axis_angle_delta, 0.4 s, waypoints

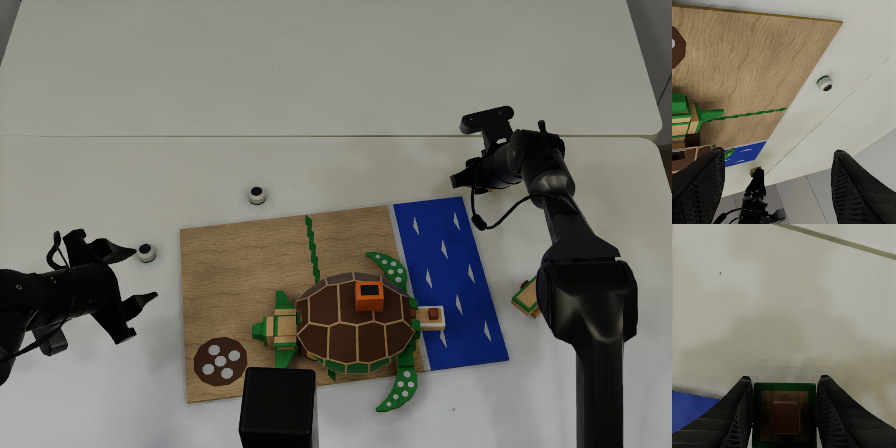R 601 -218 45, 49 19 -85, 36 -93 0, 30. L 294 253 187, 63 -37 -69, 75 52 41, 54. Camera -239 -34 1082, 58 3 -82, 6 -100 0

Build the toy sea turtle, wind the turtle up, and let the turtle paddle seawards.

right position: -9.4 3.8 3.6; rotation: -0.14 0.18 0.97 29.3; gripper: 0.0
left position: 0.0 0.0 0.0; gripper: 5.5
